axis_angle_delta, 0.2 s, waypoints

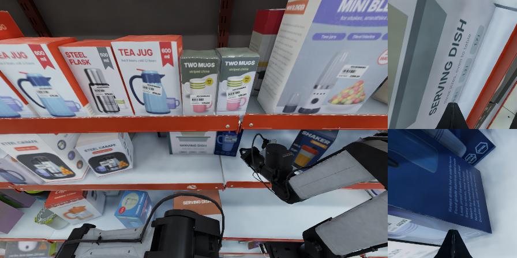R 341 -193 412, 89 30 -33, -8 -63 -77, 0. L 103 2 104, 67 -9 -74, -71 -38 -59, 0. Camera -76 12 883, 77 1 -64, 1 -100 -1

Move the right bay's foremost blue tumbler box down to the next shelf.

right position: 0.1 0.0 0.4; rotation: 0.15 0.22 0.96 2.2
left position: 0.3 -0.9 3.5; rotation: -0.93 -0.31 0.21 6.5
